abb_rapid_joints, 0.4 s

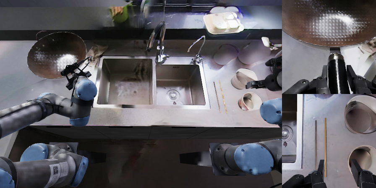R joints -82 -55 -138 -59 88 7, 331 -549 422, 31 0 -95, 0 -100 0, 44. L joints -106 -88 -144 -7 130 -47, 409 369 380, 56 51 -65, 66 -75 0, 33. Camera 1 3 1085, 40 1 -92, 0 -100 -1
T_ROB_R: MoveAbsJ [-82.0,-55.2,-137.9,-58.9,87.7,6.9], vmax, fine, tool0;
T_ROB_R: g_MoveTo 44.5;
T_ROB_L: MoveAbsJ [-106.2,-87.5,-144.3,-6.9,130.1,-47.1], vmax, fine, tool0;
T_ROB_L: g_MoveTo 32.8;

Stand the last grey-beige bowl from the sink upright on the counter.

T_ROB_R: g_MoveTo 45.3;
T_ROB_L: MoveAbsJ [-131.1,-90.1,-145.1,-4.0,130.0,-47.3], vmax, fine, tool0;
T_ROB_L: g_MoveTo 0.3;
